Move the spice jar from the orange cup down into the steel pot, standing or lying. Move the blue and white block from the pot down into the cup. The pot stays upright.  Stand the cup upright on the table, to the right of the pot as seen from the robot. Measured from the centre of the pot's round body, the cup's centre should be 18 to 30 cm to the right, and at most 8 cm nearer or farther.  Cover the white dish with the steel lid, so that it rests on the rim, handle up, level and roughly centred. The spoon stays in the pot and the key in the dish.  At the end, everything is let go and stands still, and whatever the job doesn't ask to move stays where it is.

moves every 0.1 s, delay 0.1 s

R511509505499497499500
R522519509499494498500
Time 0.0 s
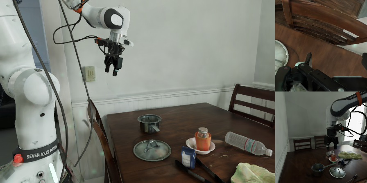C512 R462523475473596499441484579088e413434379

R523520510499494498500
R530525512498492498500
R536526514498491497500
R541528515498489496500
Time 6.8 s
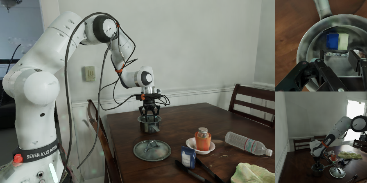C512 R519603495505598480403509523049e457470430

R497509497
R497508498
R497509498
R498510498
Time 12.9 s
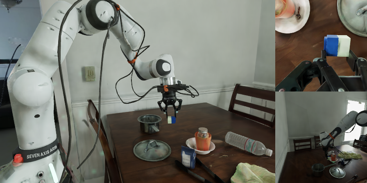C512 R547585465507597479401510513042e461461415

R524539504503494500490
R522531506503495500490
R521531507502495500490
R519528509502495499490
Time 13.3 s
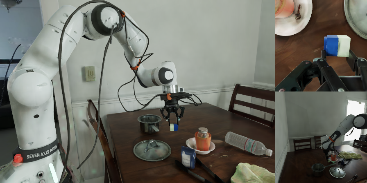C512 R549596463507598480401509510042e465466417

R518526510502495499490
R518524510502496499490
R518520510502496499490
R518516510502496498490
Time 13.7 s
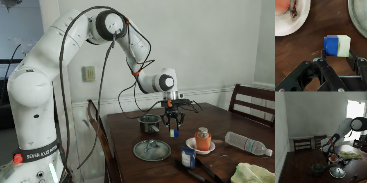C512 R549605463506598480401508509042e468470418

R517512509502496498490
R517510508502497498490
R516508508502497499490
R516508508502497499490
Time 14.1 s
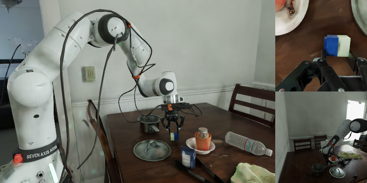C512 R549609463507598480401509508042e469473419

R516508508502497499490
R516507508502497498490
R517504508502497498490
R517501508502498498490
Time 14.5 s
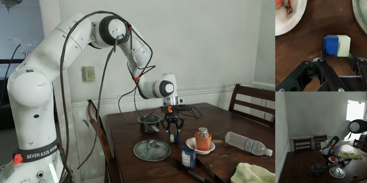C512 R549612463507598480401508507042e470474420

R516500508502498499490
R516500508
R516500509
R514500508
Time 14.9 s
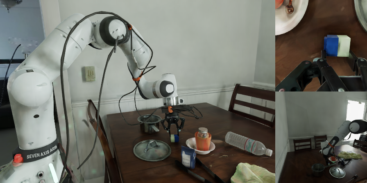C512 R550612463508598481401509507042e470474420

R509501505
R504501503
R500501502
R498501502
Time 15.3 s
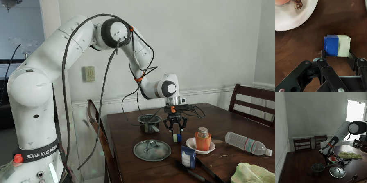C512 R554612465509598482401510506042e471476420

R497500501
R497500501
R497500500
R497500500
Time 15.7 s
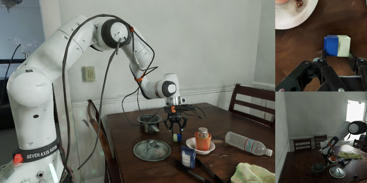C512 R554612465509598482401510505042e472476420

R497500500
R497500500
R497500500
R497500500
R497500500
R497500499
R497500499
R497500499
R497500499
R497500499499500500516
R497500499499500500516
R498500499499500500516
R499500499499500500510
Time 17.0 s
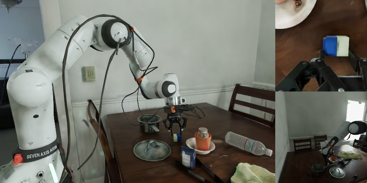C512 R553612465508598482401509505052e472476420

R501498498
R502497498
R502497499
R502497499
R502497499
R502497499
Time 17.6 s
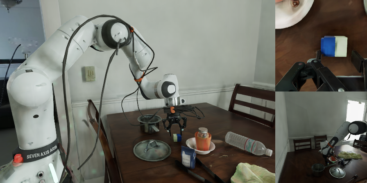C512 R553613465508598482401509505058e472477420

R502497500
R499481499
R496465497
R497443493502507500500
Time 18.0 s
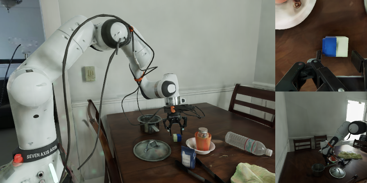C512 R553611465508598482401510505058e471475420

R498428489504513501500
R502426482507520501500
R507432477508523501500
R514452469508523501500
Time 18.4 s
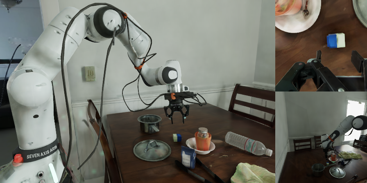C512 R556591464507599485402509518058e467466416

R519470465507521502500
R522485466506519502500
R525496466506518502506
R529500468506517501506
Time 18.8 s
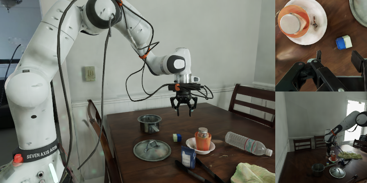C512 R562579454503599490408507539059e466461409

R531502469505516501500
R528503475504513501500
R526506480504511501500
R523507484504510501500
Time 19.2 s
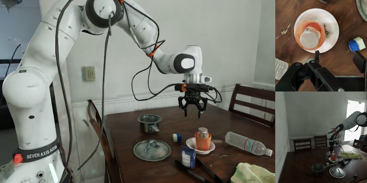C512 R569577444502600495415504552064e468461405

R521508486503509501500
R519507488503508501500
R517507490502507501500
R515506492502506501500
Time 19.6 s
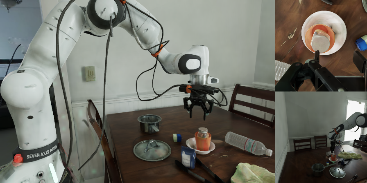C512 R574578440501600497419502559064e471463403

R514506492502505501500
R513506493502505501500
R513506492502505500500
R513506492502505500500
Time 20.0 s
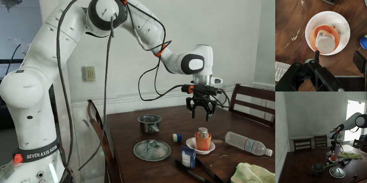C512 R576578437500600499421501562064e472464402

R511506494501504500500
R510507496
R508507498
R507507499
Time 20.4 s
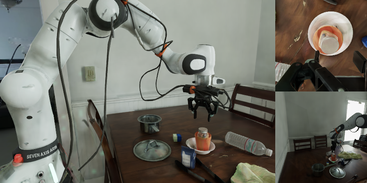C512 R577578436500600499423501564064e472464402

R507506499
R507506499
R506505499
R505504499
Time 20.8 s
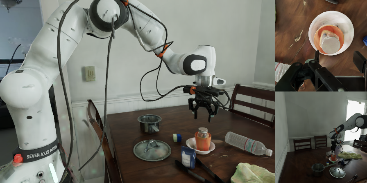C512 R578578436501600499423501564064e473465402

R502502500
hold
R499499502
R498499502
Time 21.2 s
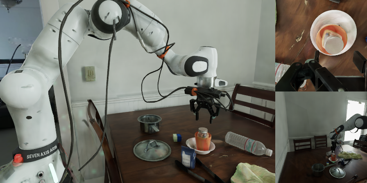C512 R579579435500600500424501565064e474466402

R499499501
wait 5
R499510498
R499519498
R500526497
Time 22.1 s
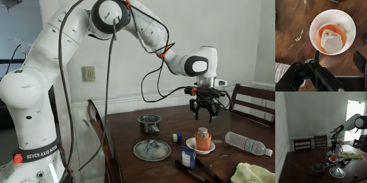C512 R579580436500600500424500565064e475466402

R501523498
R503522499
R504518501
R504516501501499497500
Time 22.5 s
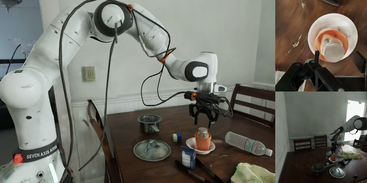C512 R578586435498600499424499565064e476469402

R504514502501499497500
R503514501501499497500
R503513501501499498500
R503513501501499498500
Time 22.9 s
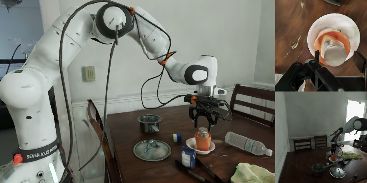C512 R578590435498600499424499565064e477470403

R503512501502499497500
R504510502502499497500
R504507501501499497500
R503505501501499497500
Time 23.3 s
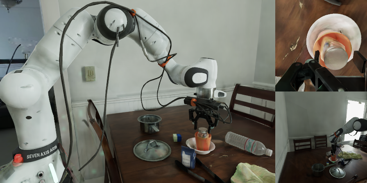C512 R578592435497600499424499566064e478471403

R504503501501498497500
R504503501501499497500
R504503501501499497500
R502503501
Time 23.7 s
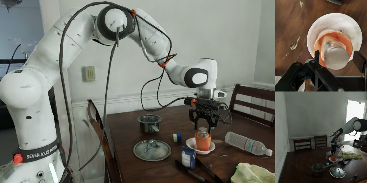C512 R578592435498600499424499566064e478471403

R500503500
R499502500
hold
hold
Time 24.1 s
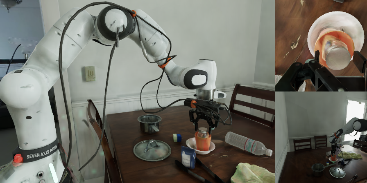C512 R579593435500600500424500565064e478472403

hold
hold
R499499500500499500460
R499499500500500500460
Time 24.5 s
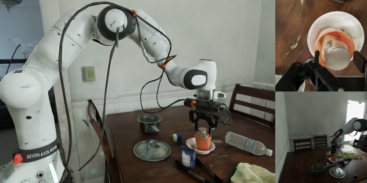C512 R579593435500600500424500565062e478472403

R499499500500500500460
R499499500500500500460
R499499500500500500460
R499499500500500500460
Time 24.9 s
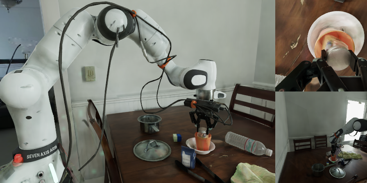C512 R579593435500600500424500565043e478471403

R499499500500500500460
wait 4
R497485499
R495472498
R495458498
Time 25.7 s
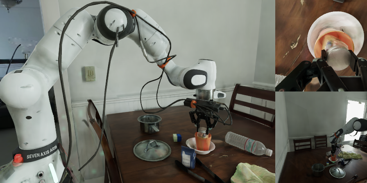C512 R579592435500600500424500565043e477470403

R494449498
R493443497499501502490
R493441496499503502490
R489440499499506502490
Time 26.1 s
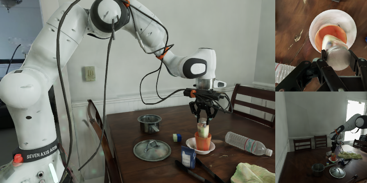C512 R578579436502600501424501565043e473464401

R485440503498509502490
R476457514498510502490
R469474524498510502490
R465489531497510502490
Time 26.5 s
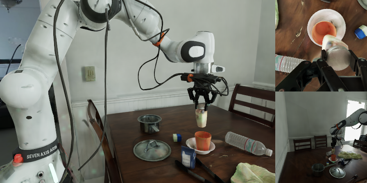C512 R575563439502600503427500569043e467458400

R472497522497508503490
R473499521497508502490
R473499519497508501490
R469498522497509500490
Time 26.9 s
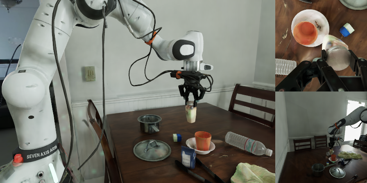C512 R566562448500600502431498573043e462455402

R475497519497508500490
R474496521498508499490
R474496523498508498490
R471497525498508498490
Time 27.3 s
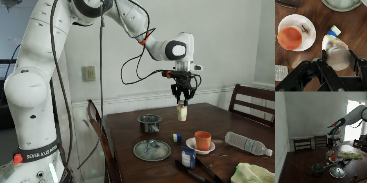C512 R557562456498600502436497577043e458452404

R476497521498507498490
R475497522497507498490
R475497523497508498490
R473498525497508498490
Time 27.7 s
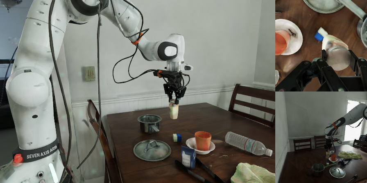C512 R547563465498600502440497580043e454450405

R479497520497507497490
R478497521497507497490
R477497522497508497490
R474498525497508497490
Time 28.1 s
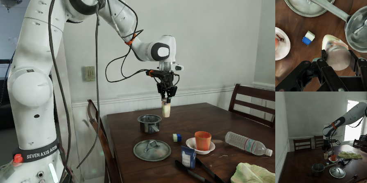C512 R538563473497600502445497583043e451449407

R479498520497507497490
R478498521497507497490
R478498523497507497490
R477498524497507497490
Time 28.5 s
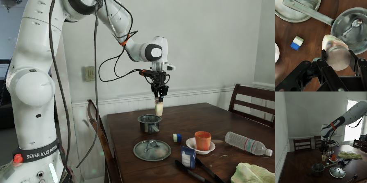C512 R529563481497600502450497586043e448448408

R481498521497506497490
R485502517497506497490
R491506512498506497490
R495508508498506496490
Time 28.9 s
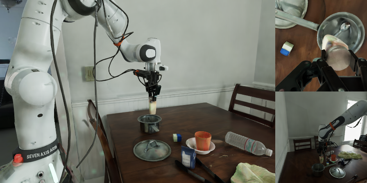C512 R521564488497600502454497589043e446448410

R498509506498506497490
R499508506497505497490
R501507506497504497490
R502507507497504497490
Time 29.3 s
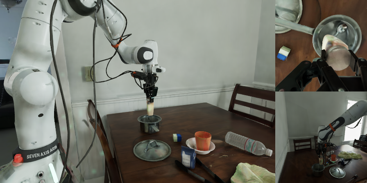C512 R517566490497600502457497590043e445448411

R503508507498504497490
R503508508498504497490
R504507507498503497490
R505506505497503497490
